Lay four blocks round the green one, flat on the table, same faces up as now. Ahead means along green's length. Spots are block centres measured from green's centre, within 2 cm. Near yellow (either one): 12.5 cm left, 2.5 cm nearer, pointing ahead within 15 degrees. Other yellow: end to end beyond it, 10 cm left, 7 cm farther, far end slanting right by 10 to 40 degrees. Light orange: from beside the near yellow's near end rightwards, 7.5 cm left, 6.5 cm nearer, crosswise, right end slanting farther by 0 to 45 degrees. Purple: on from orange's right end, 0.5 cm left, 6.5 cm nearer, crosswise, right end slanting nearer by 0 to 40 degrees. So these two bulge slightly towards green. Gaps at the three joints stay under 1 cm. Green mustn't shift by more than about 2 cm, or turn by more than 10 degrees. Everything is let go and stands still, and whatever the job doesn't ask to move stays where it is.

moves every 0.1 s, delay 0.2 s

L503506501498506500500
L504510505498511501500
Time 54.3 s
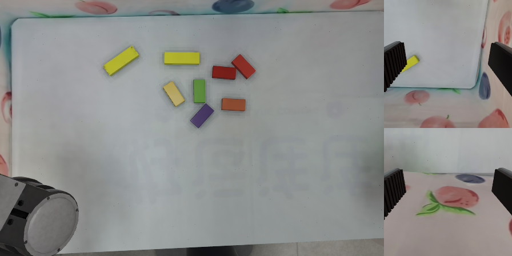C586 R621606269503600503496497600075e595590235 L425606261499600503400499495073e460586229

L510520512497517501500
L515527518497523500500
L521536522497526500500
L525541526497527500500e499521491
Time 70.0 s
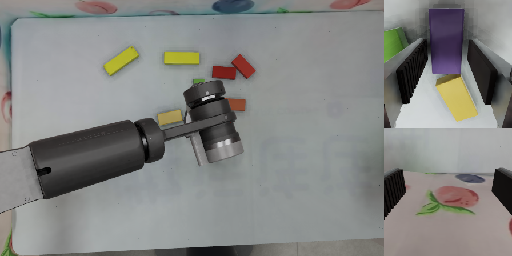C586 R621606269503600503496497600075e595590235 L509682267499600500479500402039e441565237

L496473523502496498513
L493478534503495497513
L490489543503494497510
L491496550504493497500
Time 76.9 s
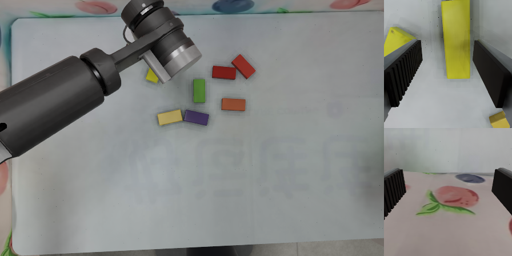C586 R621606269503600503496497600075e595590235 L480673302493599508585510448049e436562238

L458505509492527502500
L475510504496515501500
L491509501499504500500
L497505500
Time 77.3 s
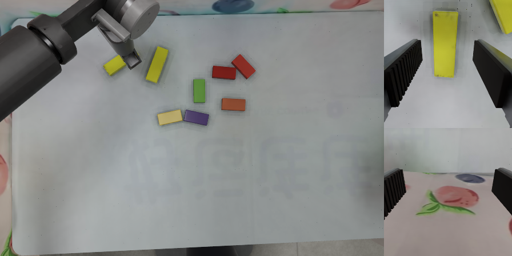C586 R621606269503600503496497600075e595590235 L465672305491600502560507420049e431563238

L499502500
hold
hold
L501508500
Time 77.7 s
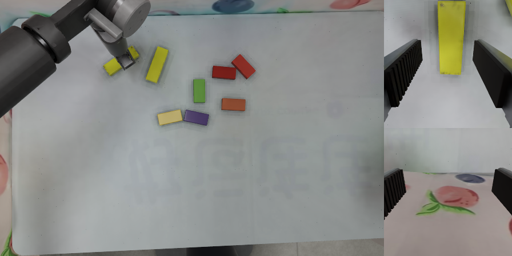C586 R621606269503600503496497600075e595590235 L463674305491600501558506419049e430565238

L501517500
L501522498
L500523498
L500516498
L500509499
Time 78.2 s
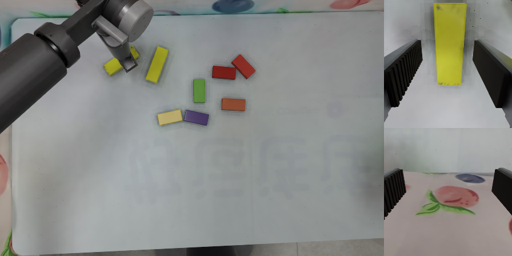C586 R621606269503600503496497600075e595590235 L463681305492600501558506419049e433569237

L500504500499501500476
L500502500499500500476
L501501500500500500483
hold
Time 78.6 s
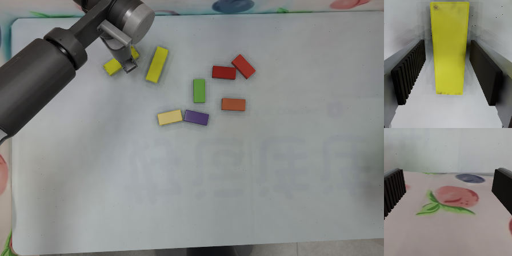C586 R621606269503600503496497600075e595590235 L463684305491600501558505419030e435572237

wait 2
L500499500500500500506
L501489499
L501479499500499500500
L505473493501490500500
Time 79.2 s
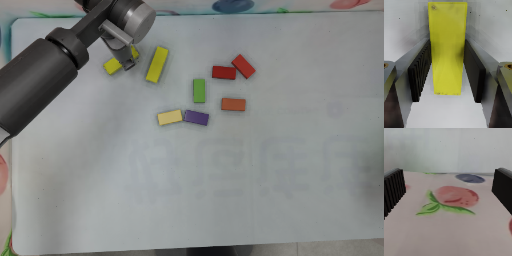C586 R621606269503600503496497600075e595590235 L464683304491600500557505418030e434570237

L510472485501482499500
L516483474500475499500
L520493467500467500500
L523499462500465500500
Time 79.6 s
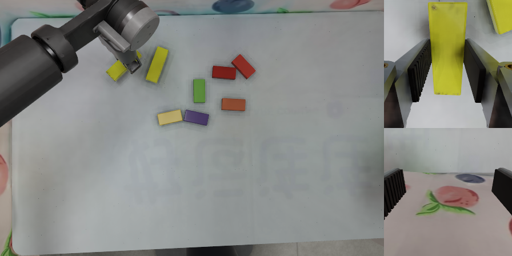C586 R621606269503600503496497600075e595590235 L468674298492600499578505438030e429562238

L523499461500464500500
L519504467499470500500
L516510473499476501500
L510512484500486501500
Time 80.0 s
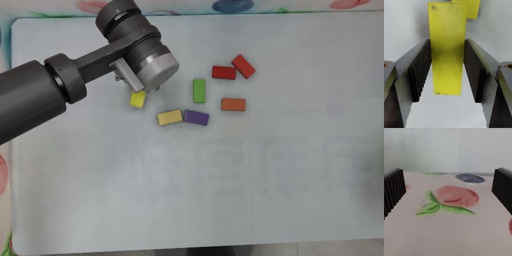C586 R621606269503600503496497600075e595590235 L478674282494600494599505486030e428558238

L505510493500496500500
L500505498
L499502499
hold
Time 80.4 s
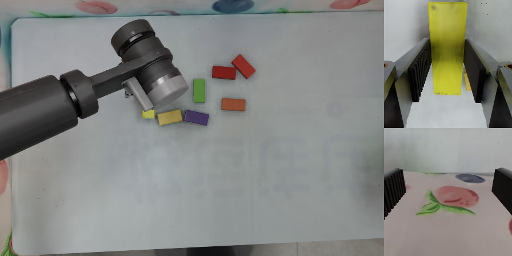C586 R621606269503600503496497600075e595590235 L481678279494600494600506499030e429558238

hold
L501505500
L500510500
L500512499
L500512499
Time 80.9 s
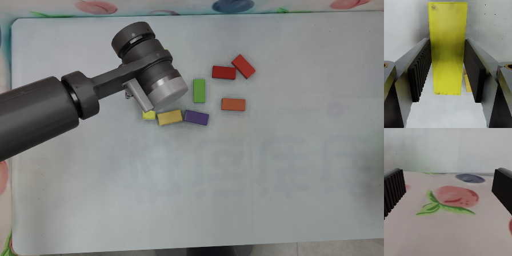C586 R621606269503600503496497600075e595590235 L481680279494600494600506499030e429560238

L500509499
L500505500
L500502500500500500522
L500501500500500500522
